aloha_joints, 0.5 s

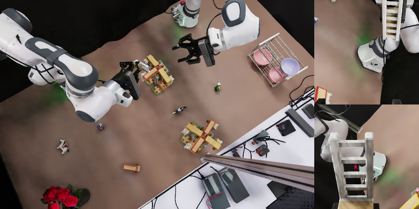R joints 25 -9 -3 -112 63 93 -46, 367 -120 546, -39 80 -45, 66 -10 -74, 32. L joints -31 3 4 -96 -60 92 44, 410 71 541, -42 -75 -50, -70 -8 71, 66. Camera 724 -233 1329, -19 12 -97, 53 85 0
[-0.539, 0.060, 0.073, -1.668, -1.043, 1.608, 0.776, 0.75, 0.431, -0.160, -0.047, -1.951, 1.091, 1.618, -0.806, 0.36]

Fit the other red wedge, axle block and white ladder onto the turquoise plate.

[-0.539, 0.060, 0.073, -1.668, -1.043, 1.608, 0.776, 0.75, 0.485, 0.060, 0.003, -1.765, 1.177, 1.675, -0.913, 0.00]
